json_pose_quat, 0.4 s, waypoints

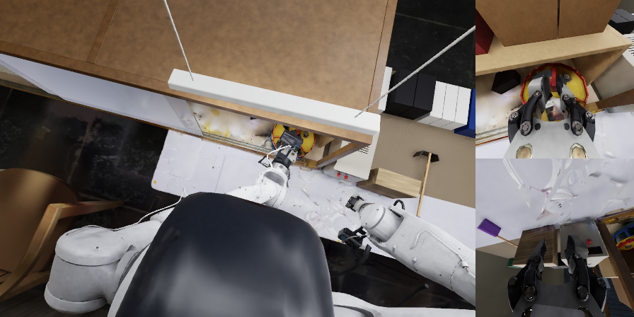R 290 -398 116, 24 -9 -97, 34 94 0, 40. L 474 -139 118, 93 -23 -28, -23 -97 0, 8. Camera 183 0 1027, 17 4 -98, 25 -97 0
{"right": {"position": [0.290, -0.398, 0.116], "rotation": [0.130, 0.173, 0.976, -0.025], "gripper": 0.040}, "left": {"position": [0.474, -0.139, 0.118], "rotation": [0.073, 0.794, -0.093, 0.597], "gripper": 0.008}}

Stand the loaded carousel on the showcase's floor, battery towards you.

{"left": {"position": [0.499, -0.141, 0.119], "rotation": [0.073, 0.787, -0.094, 0.605], "gripper": 0.000}}
